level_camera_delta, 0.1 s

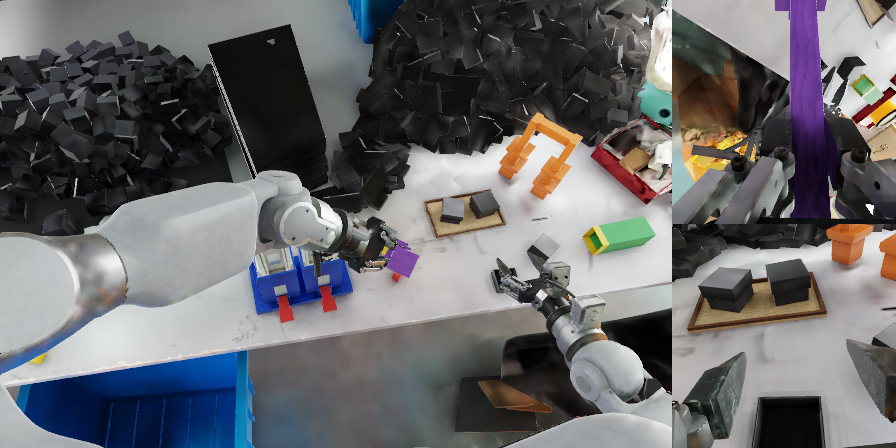R 377 877 414, -18 44 88, 98 -1 20, 68. L 120 736 345, 67 73 9, 42 -48 77, 18. Camera 941, 0 87 49, 100 0 0

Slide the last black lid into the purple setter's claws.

R502515438505507502499 L500500500500500500485
